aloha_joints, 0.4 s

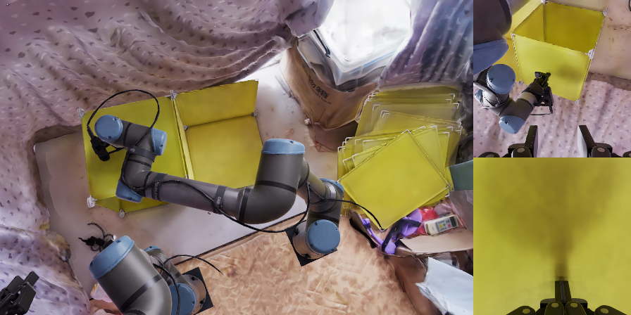R joints -36 -121 -63 -79 82 -43, 571 233 386, 19 4 -98, 98 11 19, 0. L joints 20 -87 -38 -184 63 300, 196 476 798, 60 -37 -71, 15 92 -36, 41. Camera 69 29 1606, 24 -10 -96, -39 -92 0
[0.343, -1.518, -0.665, -3.220, 1.101, 5.242, 0.46, -0.623, -2.109, -1.106, -1.380, 1.436, -0.751, 0.00]

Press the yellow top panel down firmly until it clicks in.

[0.343, -1.518, -0.665, -3.220, 1.101, 5.242, 0.46, -0.622, -2.110, -1.122, -1.363, 1.437, -0.751, 0.00]
